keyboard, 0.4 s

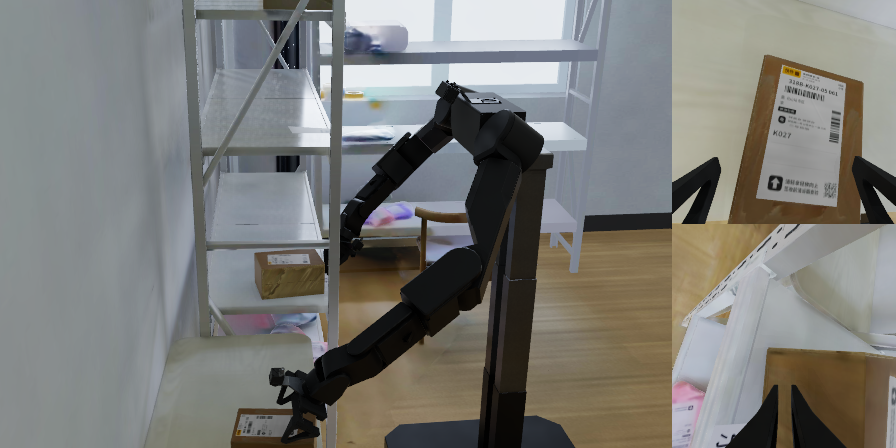R -23 913 2082, -38 68 -63, -70 -66 -28, 9. L -106 897 1288, -65 76 10, -15 -25 96, 99. Camera 1030, 0 34 94, 100 0 0

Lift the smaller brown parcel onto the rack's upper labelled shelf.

R> d34 f9 s25 k2 q3 j4 L> d1 f29 w12
